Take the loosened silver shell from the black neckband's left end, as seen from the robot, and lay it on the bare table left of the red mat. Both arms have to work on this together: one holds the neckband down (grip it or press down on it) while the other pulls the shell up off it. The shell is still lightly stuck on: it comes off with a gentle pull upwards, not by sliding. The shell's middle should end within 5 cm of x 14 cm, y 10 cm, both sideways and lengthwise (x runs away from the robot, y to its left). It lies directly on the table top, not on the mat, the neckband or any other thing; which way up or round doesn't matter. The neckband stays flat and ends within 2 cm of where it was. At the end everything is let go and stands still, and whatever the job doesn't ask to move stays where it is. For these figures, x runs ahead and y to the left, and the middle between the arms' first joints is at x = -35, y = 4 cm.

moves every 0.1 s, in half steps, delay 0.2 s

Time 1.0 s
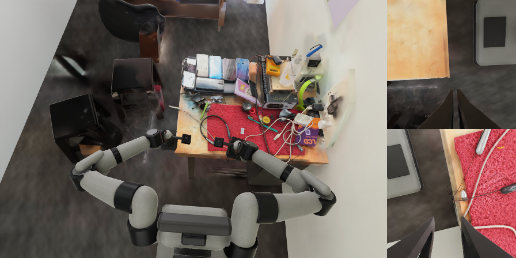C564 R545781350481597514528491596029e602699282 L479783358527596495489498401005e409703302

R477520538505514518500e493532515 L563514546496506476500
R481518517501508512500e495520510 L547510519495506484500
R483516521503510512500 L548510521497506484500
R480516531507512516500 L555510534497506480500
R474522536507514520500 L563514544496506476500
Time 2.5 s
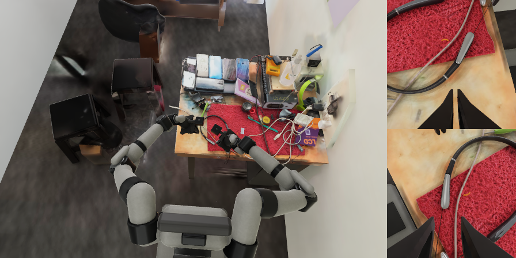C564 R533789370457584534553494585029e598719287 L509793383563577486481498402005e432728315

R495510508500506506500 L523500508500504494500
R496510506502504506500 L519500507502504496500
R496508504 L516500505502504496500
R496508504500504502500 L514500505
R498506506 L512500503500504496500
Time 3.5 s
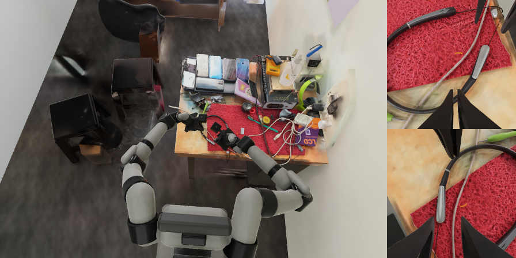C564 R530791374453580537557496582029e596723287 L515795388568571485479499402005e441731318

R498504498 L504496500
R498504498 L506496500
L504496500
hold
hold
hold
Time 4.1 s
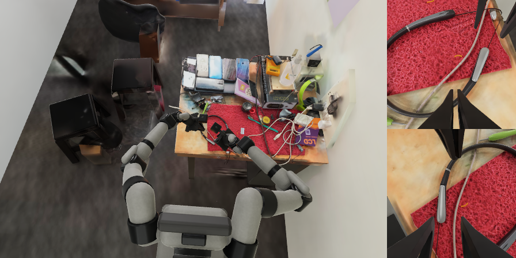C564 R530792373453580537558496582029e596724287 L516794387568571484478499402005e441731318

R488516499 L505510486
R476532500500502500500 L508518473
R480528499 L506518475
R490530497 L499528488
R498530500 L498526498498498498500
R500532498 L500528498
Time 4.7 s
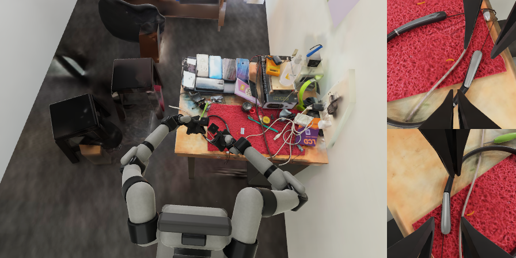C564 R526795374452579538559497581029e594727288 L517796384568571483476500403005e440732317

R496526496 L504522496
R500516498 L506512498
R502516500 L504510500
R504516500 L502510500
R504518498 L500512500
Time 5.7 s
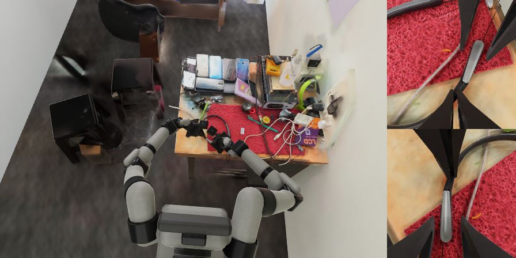C564 R526803374453579539559496580029e591731288 L516803383568571482476499403005e442735316

R502504498
R502504498
R502504498
R500504498
hold
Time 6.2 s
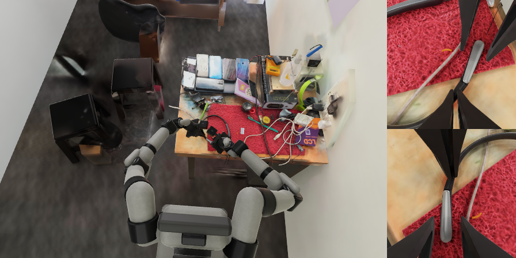C564 R526803374453579539559496580029e591731288 L516804383568571482476499403005e443735316

hold
hold
hold
hold
hold
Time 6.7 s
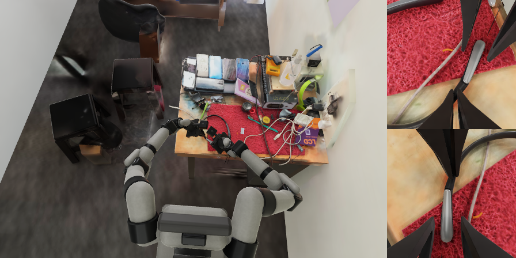C564 R526804374453580538559496581029e591732288 L517804383569571483476499403005e443735316

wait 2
R500502500
R502504500
R500504500502502500495
R500502500502502502495
R500500500502500502490
R502500500502500500490
R502500502500502500490
R500500502500502500492
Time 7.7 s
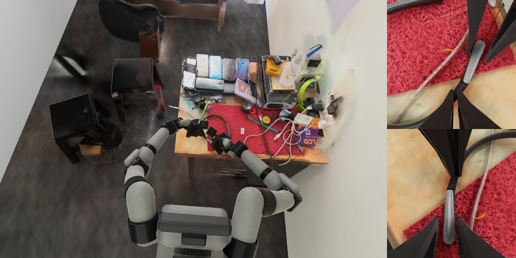C564 R525804374453579538559496581019e591732288 L517804383569571483476499403005e443735316

R500500500500500500493
R502500500500500500495
R502500500500502500495
R500496500500500500505
R500492500
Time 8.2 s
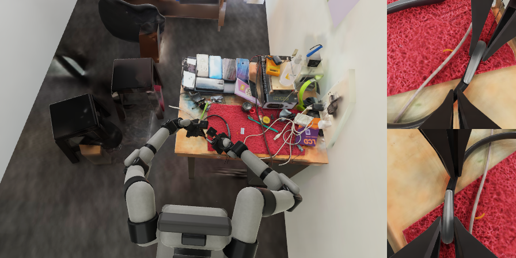C564 R525804374453579539559496581014e591732288 L517804383569571483477499403005e443735316

R500484500
R502480500
R502470498
R504460500
R504466504
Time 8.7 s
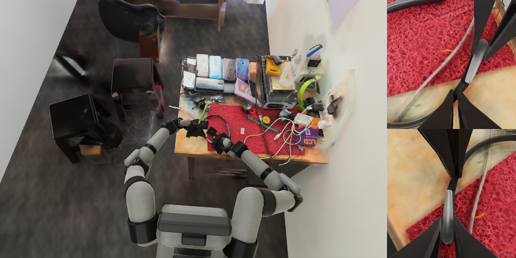C564 R525803373453579538559497581014e591731288 L517804383569571483476499403005e443735316

R504482506
R504494504
R502494504
R502494504
R502494504
R502494504
R502496502
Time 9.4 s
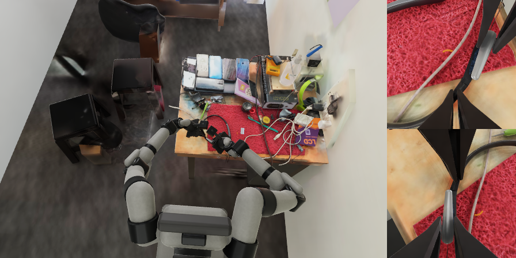C564 R525799373453580538559497581014e593729288 L517804383569571483476499403005e443735316

hold
hold
hold
hold
R498500500 L496484502
R498500500 L492468503500500502500
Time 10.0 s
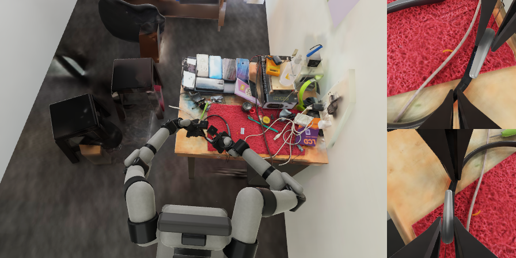C564 R526799373453580538559497581014e593729288 L517804383569571483476499403005e442735316

R488498501 L466460504502500504500
R480498503 L443456512502498506500
R478496506500500502500 L435466511500498506500
R469496510498502504500 L432474509500498506500
R463498511 L432474505
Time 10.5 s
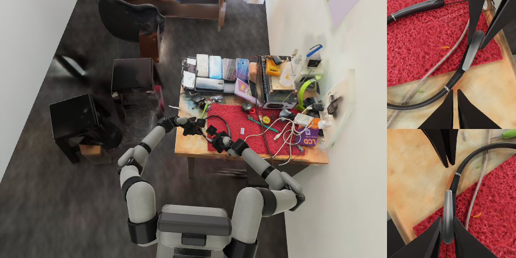C564 R524798373453580538559497581014e592730289 L511797383567572484477500403005e436732315

R455496513 L422474505500498506500
R470496508 L446480506
R467498510500500502500 L450480506
R461504513498500502500 L444478502502500502500
R447502516498500504500 L424476503
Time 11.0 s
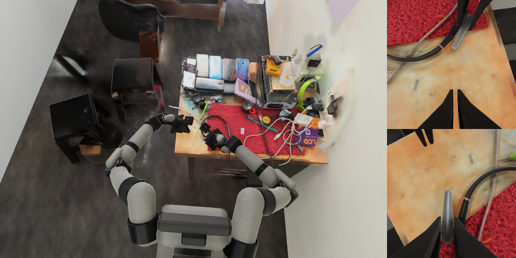C564 R516796376451579537560499580014e587732292 L495793384564575484478498402005e427727312

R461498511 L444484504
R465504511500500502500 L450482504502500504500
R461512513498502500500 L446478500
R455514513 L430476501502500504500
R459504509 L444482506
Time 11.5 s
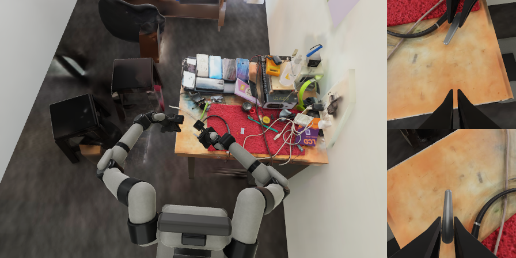C564 R507797379449578536560503580014e581736296 L482790384563576485478499402005e420723310

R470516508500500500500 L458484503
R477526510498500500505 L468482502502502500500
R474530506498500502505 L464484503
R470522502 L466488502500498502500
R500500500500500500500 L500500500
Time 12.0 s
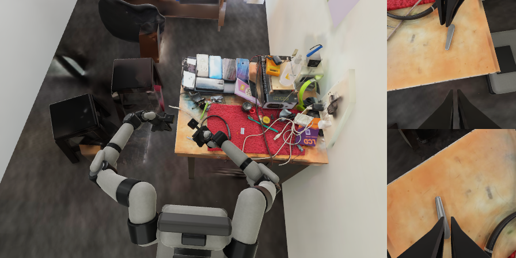C564 R500800381449578535561504579005e574738300 L470787384561578486479499402005e416720307

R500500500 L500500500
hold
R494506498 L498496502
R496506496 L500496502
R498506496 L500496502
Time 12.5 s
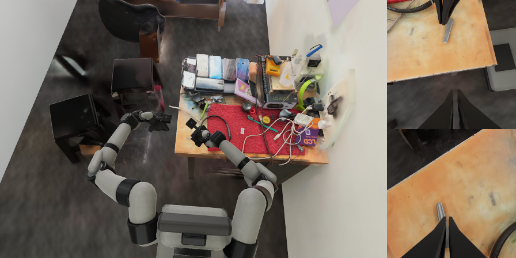C564 R498800382449578535561504579003e573739301 L468787384560579486479498402005e415719307

R498504498 L500496502
L500496502
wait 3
R505500492504488500525
R509500481506476498525
R515510481506470496514
R512508495508472495500
R506506502506482498500
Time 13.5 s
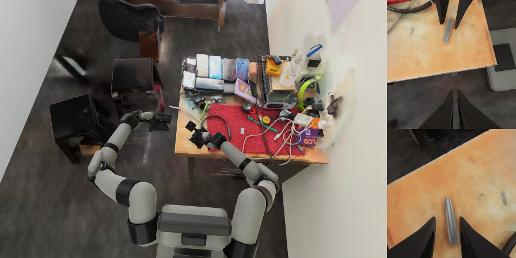C564 R498802379445578530552504585026e574738300 L468787384560578486479498402005e415719307

R504508502502492500500
R504510502
R502510502
R498508500502496500500
R498510498
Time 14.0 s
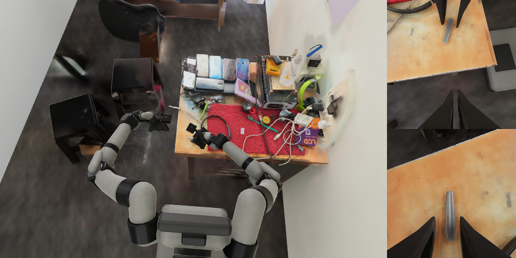C564 R499805378444578526543501590027e576735301 L468787384560578486479498402005e415719307

R496510498
R494508500
R496504500
R496502498
R496500498
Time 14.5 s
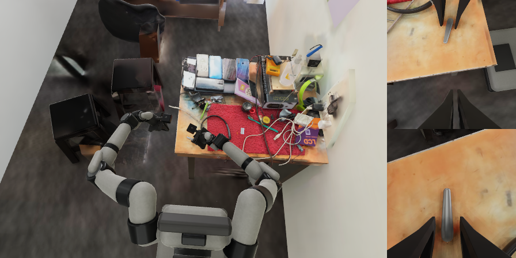C564 R500806379444579526542500591027e575735301 L468787384560578486479498402005e415719307

R496500498
R496500498
R496502498
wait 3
R500500498500500500495
R500500498500500500495
R500500500500500500490
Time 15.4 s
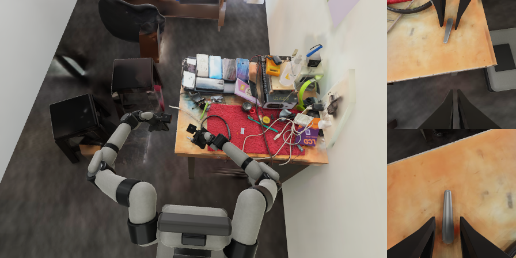C564 R499806379443578526541500591026e575736301 L468787384560578486479498402005e415719307

R502500500500502500490
R502502500500502500490
R502500502500502500493
R502500502500502500495
R502500502500502500495
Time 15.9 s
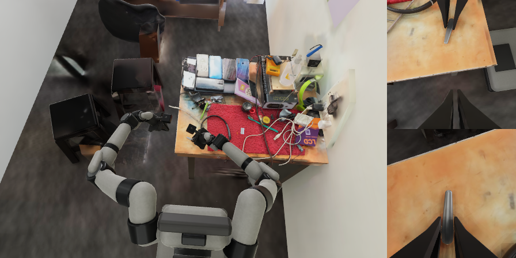C564 R499806379443578526541500591014e575736301 L468787384560578486479498402005e415719307

R502498502500500500505
R500494500
R500486500
R500478500
R502464502
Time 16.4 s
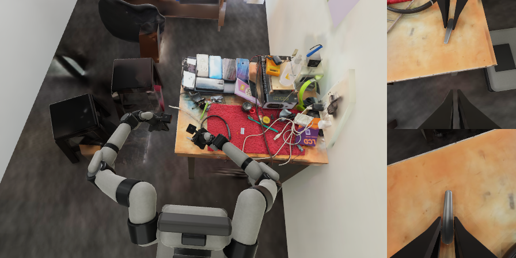C564 R499806378443578526541500591014e575735301 L468787384560578486479498402005e415719307

R504458502
R505466508
R503480508
R502492504
R504494504
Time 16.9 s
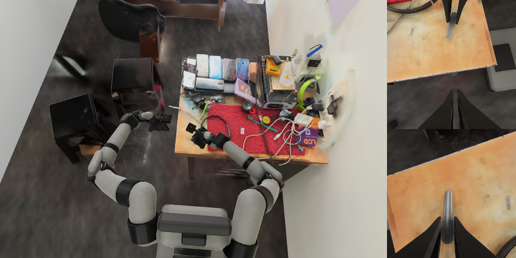C564 R499801377443578525541501591014e577734301 L468787384560578486479498402005e415719307

R502494504
R502494504
R502494504
R502494502
R500498500
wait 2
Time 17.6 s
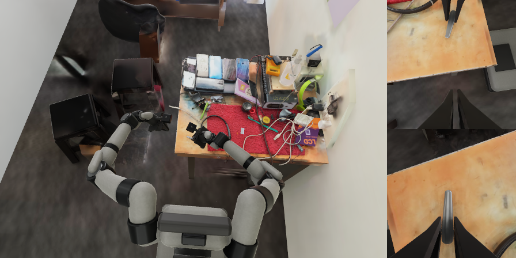C564 R499801378443578525541501591014e577733301 L468787384560578486479498402005e415719307

R487502511
R479506520
R479506516
R487510511
R493514509
R494518506
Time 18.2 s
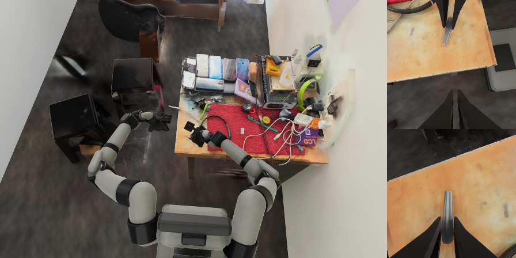C564 R496802380443578525542501591014e574734303 L468787384560578486479498402005e415719307

R492514503
R492512501
R494514498
R496516498
R496518496
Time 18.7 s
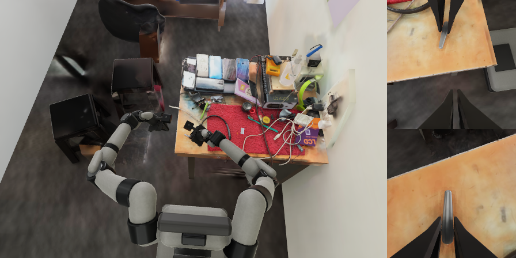C564 R496804382444579526542500591014e572735304 L468787384560578486479498402005e415719307

R496514496
R496510496
R496506496
R496504498
R496504496
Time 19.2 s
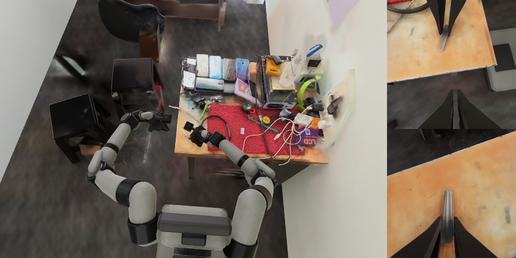C564 R496806382444579526542500591013e571736304 L468787384560578486479498402005e415719307

R498506496
R498504498
hold
hold
hold
hold
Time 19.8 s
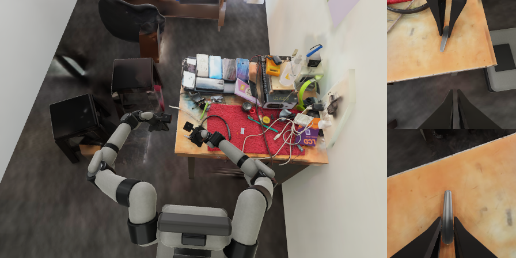C564 R495806382443578526541500591013e571736304 L468787384560578486479498402005e415719307

R502502498500500500518
R500502498500500500518
R500502498500500500513
hold
hold
hold
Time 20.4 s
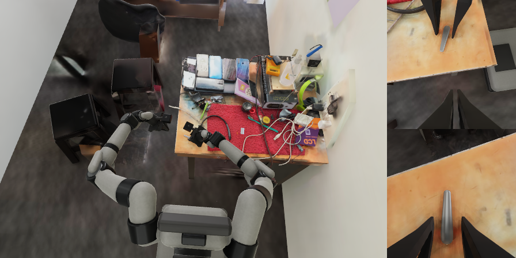C564 R495806382443578526541500591030e571736304 L468787384560578486479498402005e415719307

hold
R500488500
R502476500
R512446495
R524424492
R522440502
R515476509
R508496505
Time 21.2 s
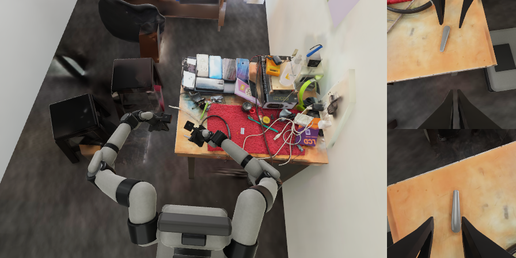C564 R496798379442578524540501592031e575733303 L468787384560578486479498402005e415719307

R506498504
R506498504
R504498504
R504500502
hold
hold
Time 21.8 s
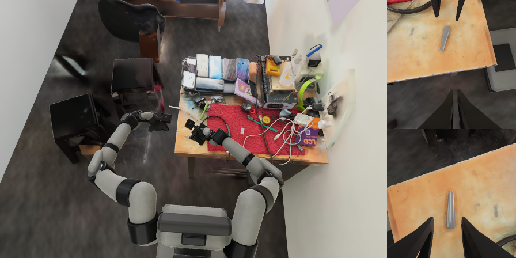C564 R497796380443578525540500591031e576732303 L468787384560578486479498402005e415719307

hold
hold
hold
hold
hold
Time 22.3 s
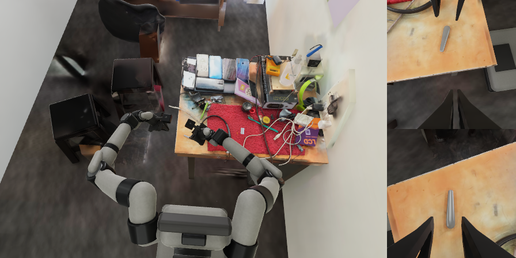C564 R497796380443578525541500591031e576732303 L468787384560578486479499402005e415719307

hold
hold
hold
hold
hold
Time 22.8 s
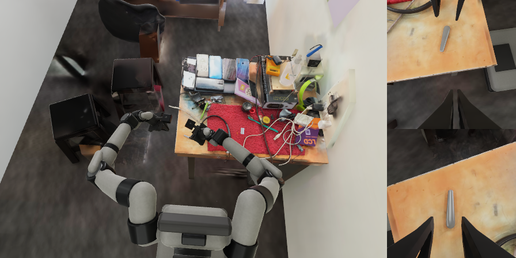C564 R497796380443578525541500591031e576732303 L468787384560578486479499402005e415719307

hold
hold
hold
hold
hold
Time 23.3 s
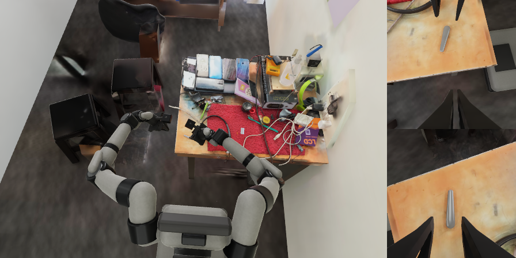C564 R497796380443578525541500591031e576732303 L468787384560578486479499402005e415719307

done
